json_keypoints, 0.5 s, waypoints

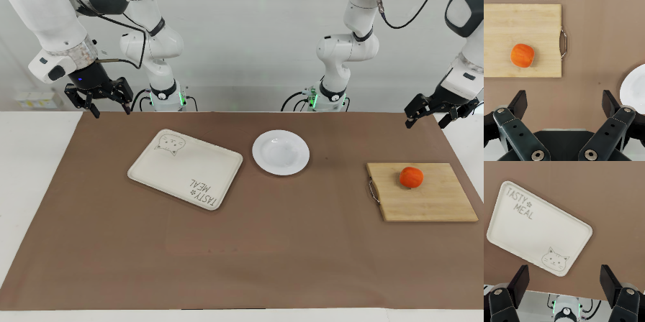R 529 -379 360, -3 8 -100, 10 -99 -8, 79. L 555 451 350, -5 -1 -100, 1 -100 1, 88. Camera 1059 -44 887, -58 1 -81, 0 100 1
{"right": {"points": [533.4, -388.9, 479.8, 524.5, -330.2, 364.4, 533.9, -428.4, 356.2]}, "left": {"points": [560.7, 452.1, 469.9, 555.6, 397.6, 350.3, 554.6, 505.1, 349.7]}}

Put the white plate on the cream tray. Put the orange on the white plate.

{"right": {"points": [537.0, -336.7, 422.9, 515.0, -264.0, 318.6, 533.1, -353.9, 295.1]}, "left": {"points": [541.7, 480.3, 429.6, 533.7, 423.6, 311.3, 552.0, 529.5, 308.1]}}
